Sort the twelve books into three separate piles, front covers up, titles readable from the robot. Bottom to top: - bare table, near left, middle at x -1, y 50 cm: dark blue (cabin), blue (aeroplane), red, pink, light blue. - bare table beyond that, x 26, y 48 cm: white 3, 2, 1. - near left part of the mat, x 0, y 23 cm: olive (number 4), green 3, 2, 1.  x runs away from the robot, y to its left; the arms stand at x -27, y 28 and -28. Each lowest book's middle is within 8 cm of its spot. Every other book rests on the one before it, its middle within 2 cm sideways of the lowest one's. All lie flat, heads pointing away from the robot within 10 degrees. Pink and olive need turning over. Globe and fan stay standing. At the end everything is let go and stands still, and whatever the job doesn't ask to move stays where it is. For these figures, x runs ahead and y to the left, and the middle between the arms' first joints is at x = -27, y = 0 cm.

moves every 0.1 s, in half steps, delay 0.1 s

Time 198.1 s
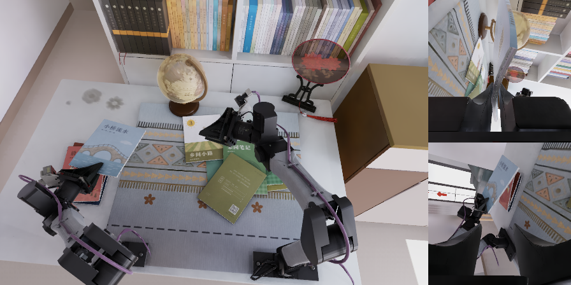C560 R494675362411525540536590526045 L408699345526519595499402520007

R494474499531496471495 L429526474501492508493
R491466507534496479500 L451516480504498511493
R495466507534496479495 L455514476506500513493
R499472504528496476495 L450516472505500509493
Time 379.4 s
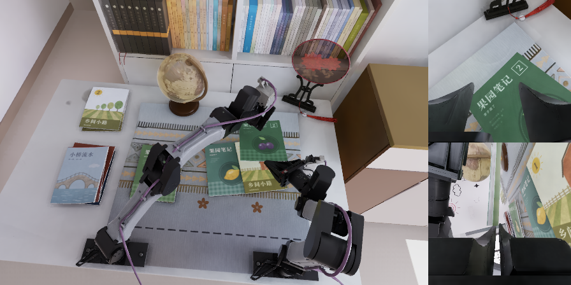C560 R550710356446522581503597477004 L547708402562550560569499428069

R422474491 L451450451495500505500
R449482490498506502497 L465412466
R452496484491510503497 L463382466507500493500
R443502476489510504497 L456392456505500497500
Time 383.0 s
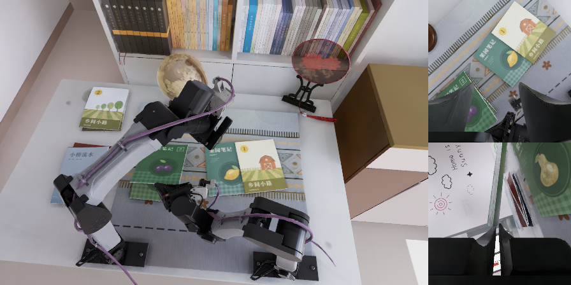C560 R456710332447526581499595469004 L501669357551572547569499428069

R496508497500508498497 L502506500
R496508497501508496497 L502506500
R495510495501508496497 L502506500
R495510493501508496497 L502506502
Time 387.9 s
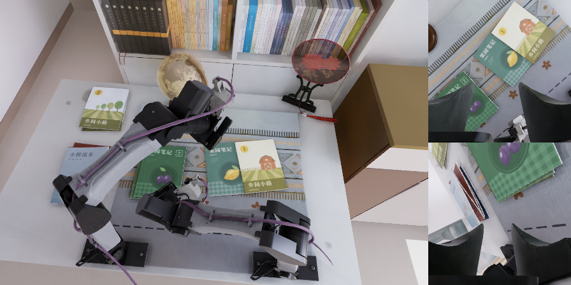C560 R453712320464569563549572451042 L501670357550572547569499428069

R508496491496496501500
R509494495
R509494495
R509494495
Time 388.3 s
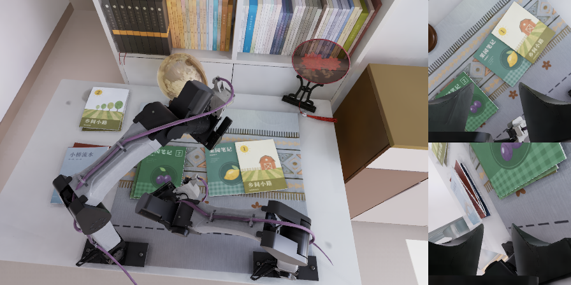C560 R453711320463569562550571450042 L501670357550572547569499428069

R509498495
R509506497
R511514498
R508514499
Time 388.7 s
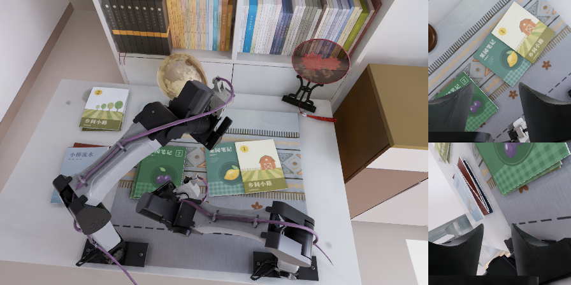C560 R453710319462569561549572450042 L501670357550572547569499428069

R506508501
hold
hold
R509502532510496500500
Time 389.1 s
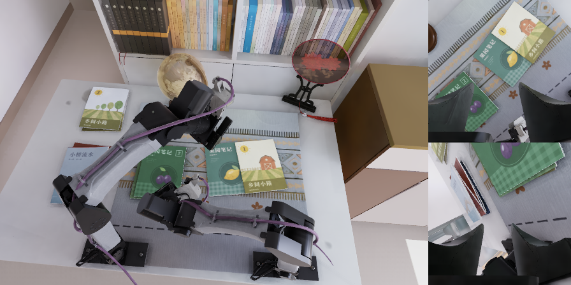C560 R454711319462569561550571450042 L501670357550572547569499428069

R514502561520492499500
R521504572525490498500
R526504575530486493495
R527504573534482491495
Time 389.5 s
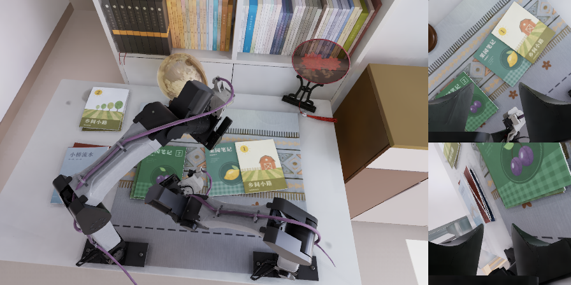C560 R456711330458561567549578460040 L501670357550572547569499428069

R526504563530484491500
R532506562531484487500
R532504566533482487500
R529502559530484489500
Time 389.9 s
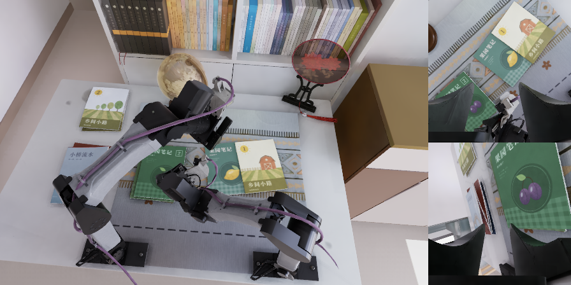C560 R460711342455549575551583477037 L501670357550572547569499428069

R533508558531484487495
R535514558533482485495
R532518552527484484500
R536530553526484480500
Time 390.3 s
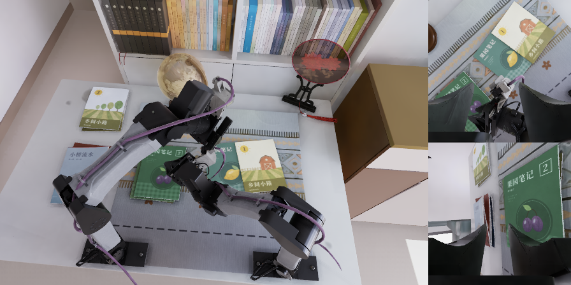C560 R467708354452534581553585495033 L501670357550572547569499428069

R536536554528484478500
R533542548524486478500
R539546547522484475493
R541540549524482476493
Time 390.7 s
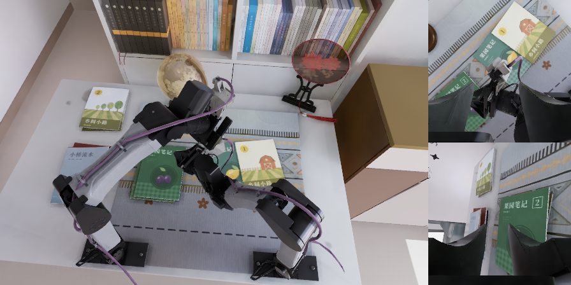C560 R474708363450524583557581511030 L501670357550572547569499428069

R539538547522484477500
R541542545520482475500
R542540543521480473500
R542538543520482475500
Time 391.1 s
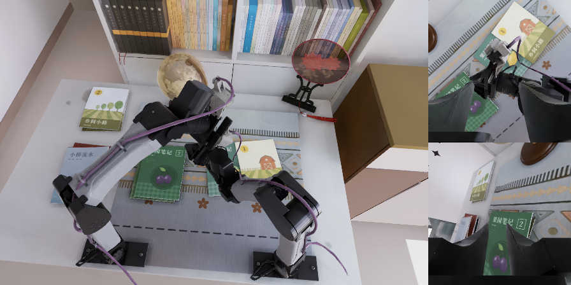C560 R483709373449516584564573525026 L501670357550572547569499428069

R545536544519480473492
R548538542517478470492
R547532544517478470495
R547522544517478472500 L515510496495490495500
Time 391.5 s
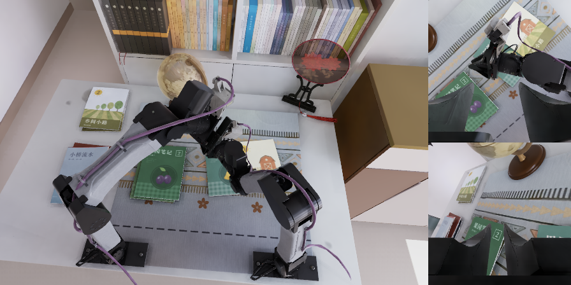C560 R495713381447516583571561534019 L501670357550572547569499428069

R545514548517476472500 L527520494492482489500
R544506552517476472500 L536528490488476486500
R546504550517474472493 L535534485484472485500
R549506547515472470493 L537532486483468481500
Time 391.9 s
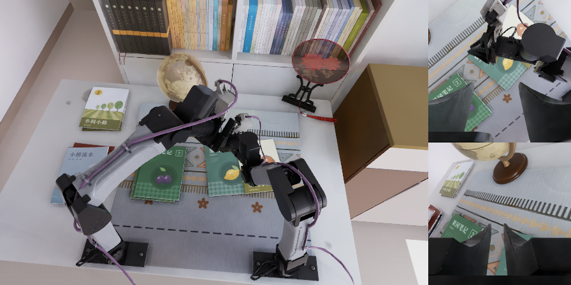C560 R506714389443520580577548542016 L506674356551571548574492433069

R548506542513474472500 L534530487483468481500
R552504539513472472500 L534530487483466481500
R557504538513472470500 L536530488483466481500
R555502537513472472500 L536530488485468481500
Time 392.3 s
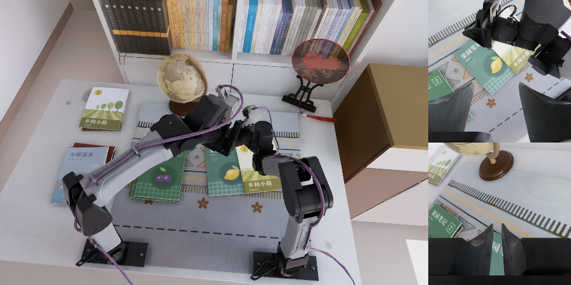C560 R517716394440528575579536550012 L513678354551570550581481445069

R557500536513472472500 L534532487485468481500
R560500532513470472500 L536532488485466481500
R560500532512472474500 L534530487485468481500
R566500531514472474495 L534530487485466481500
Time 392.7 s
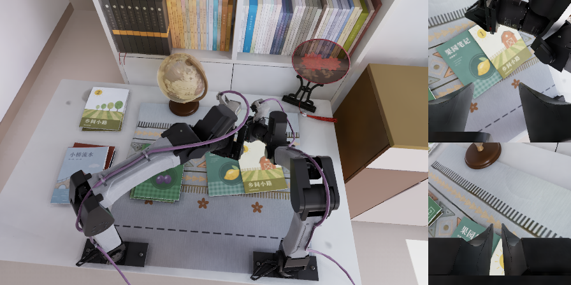C560 R530717397438538569578524558012 L519683351551569552585469457069

R568500527512470474495 L534530487483466481500
R569500525512470474500 L534530487485466481500
R571498526516470474496 L534530487485466479495
R573498526518470475500 L535532485485466479495
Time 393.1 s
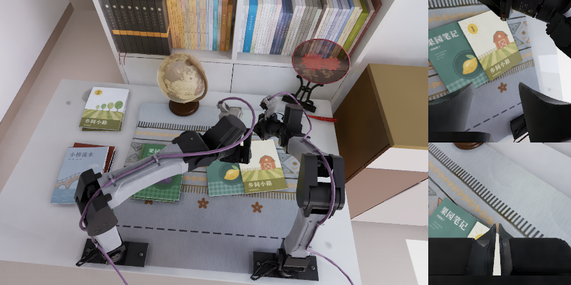C560 R543718398437547561574514566000 L526688349550568554587459472068

R571500524516470476500 L533530487485468479500
R544498526515476484500 L537536484483464477500
R516496525515482492500 L543540483482460475500
R496498522512486500500 L548546478480456472500
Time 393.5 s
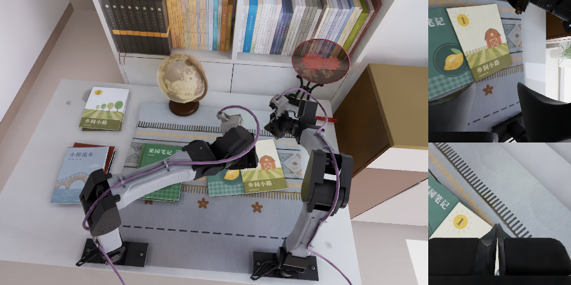C560 R552718399437552558569503573000 L533693346549567556584448488065

R491502517506490503500 L548546478481454470500
R493502515503494505500 L544546479481454468500
R493502515503496505500 L542544480481452468500
R494502511 L540544480481452468500
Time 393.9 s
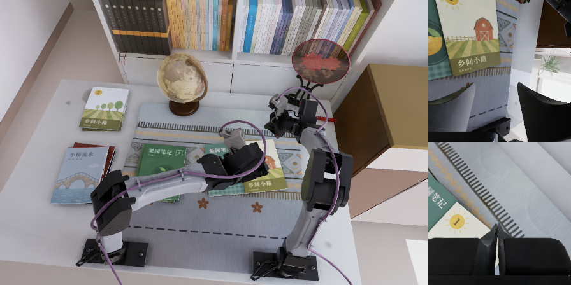C560 R552718400435551557566502575000 L542701341548565559576436509065

R496500510 L540544478481454468500
R497498506 L524528488485464477500
R499496504 L520524491487466478500
R500498502 L519520493491468478500
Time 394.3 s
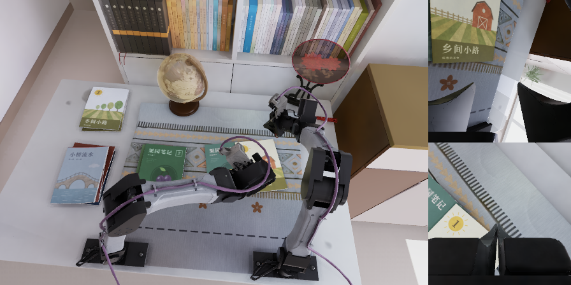C560 R551718401434549556566502575000 L547707337546564561565429527065

L522524487491470478500
L514524490492476487500
L509520493494478487495
L507514497496480487495
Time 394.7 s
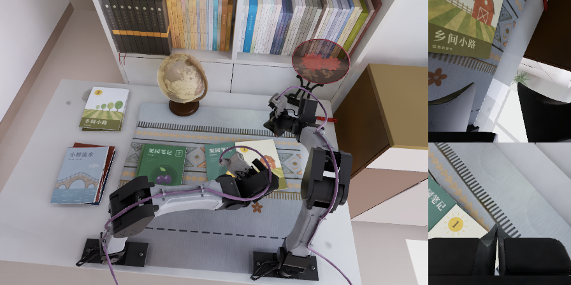C560 R551718401434549556566502576000 L551710335545563563555425536063

L509514495496482489500
L507516493495484491500
L509516495495484491500
L509512495498484489500
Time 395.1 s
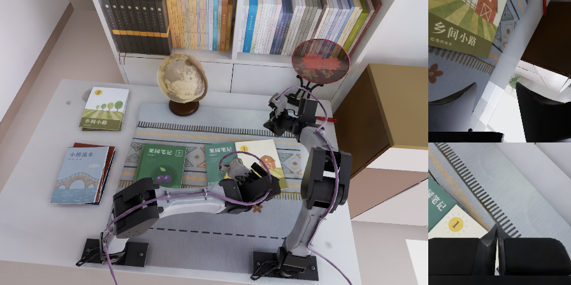C560 R551718401434549556566502575000 L552712334544563564549423542060

L511510496498486489500
L507506497499488492500
L502504500499492496500
L500502502500494498500
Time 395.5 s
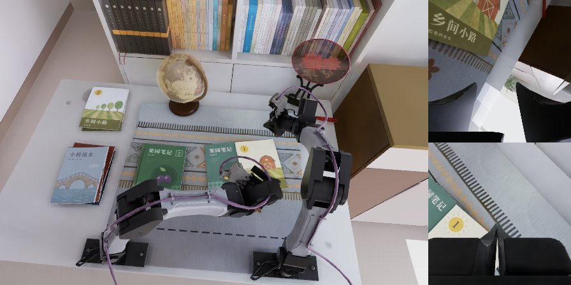C560 R551718401434549556566502575000 L554713333544562565544422545060

hold
hold
hold
hold
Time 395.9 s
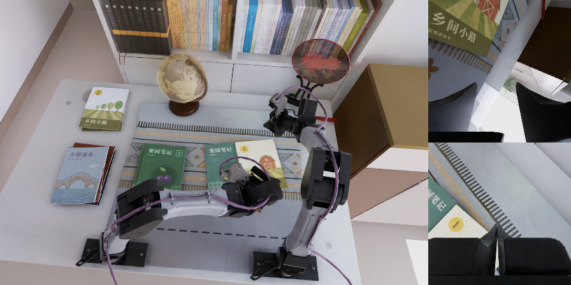C560 R551718401434549556566502575000 L554713333543562566543422545060

hold
hold
hold
hold
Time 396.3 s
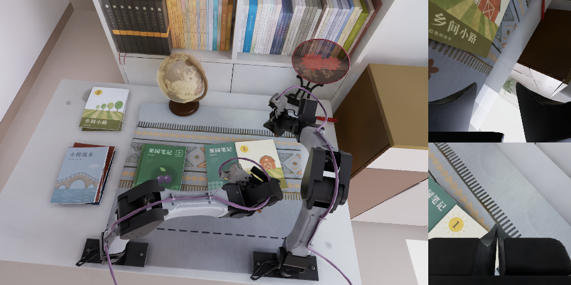C560 R551718401434549556566502575000 L554713333542562566543422546060

hold
L511524506505498495500
L523550510508494489500
L522580512510494489500
L513596510509492495500
